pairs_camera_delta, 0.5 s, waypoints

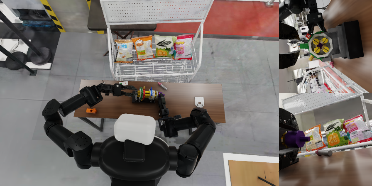R 160 17 1321, -16 -94 31, -18 34 92, 41. L -26 -9 1227, 93 9 35, 3 -99 16, 23. Camera 1327, -1 -35 -94

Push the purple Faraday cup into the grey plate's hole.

R: position x=-6 y=+0 z=-1 rotation rx=-0.4 ry=-1.0 rz=+0.0 grip=-41 | L: position x=+0 y=+0 z=+0 rotation rx=+0.0 ry=+0.1 rz=-0.1 grip=+1
